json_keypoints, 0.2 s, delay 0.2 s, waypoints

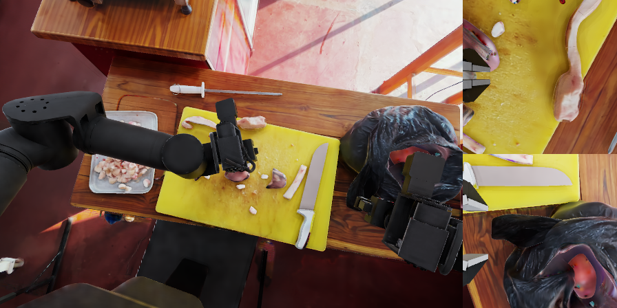R 323 -407 186, 21 -20 -96, -3 -98 19, 54. L 360 -79 87, 13 -22 -97, 47 -84 25, 10. Camera 240 -70 734, 18 6 -98, 31 -95 0
{"right": {"points": [297.3, -383.4, 300.9, 324.3, -371.0, 179.0, 321.8, -443.1, 193.3]}, "left": {"points": [345.2, -52.8, 203.3, 367.3, -91.9, 91.0, 353.3, -66.8, 83.4]}}

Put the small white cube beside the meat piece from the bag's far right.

{"right": {"points": [297.2, -382.1, 301.1, 324.1, -370.5, 178.9, 321.3, -443.1, 194.0]}, "left": {"points": [352.2, -109.5, 194.8, 376.8, -151.5, 84.2, 362.9, -127.6, 75.8]}}
